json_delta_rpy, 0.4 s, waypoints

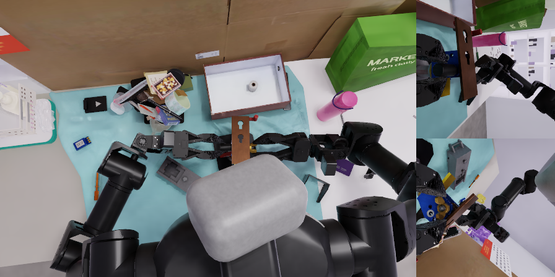R 241 -120 162, 9 100 0, 77 -7 63, 38. L 258 -15 161, -12 -96 -26, -99 13 -1, 22. Camera 139 44 1116, 16 -2 -99, -12 -99 0

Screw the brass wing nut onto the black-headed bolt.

{"right": {"position": {"x": 0.7, "y": 0.8, "z": -0.1}, "rotation": {"roll": 1.3, "pitch": 18.7, "yaw": 0.2}, "grip": 0.00}, "left": {"position": {"x": 0.1, "y": -0.2, "z": 0.9}, "rotation": {"roll": 0.0, "pitch": -0.1, "yaw": 0.1}, "grip": 0.00}}
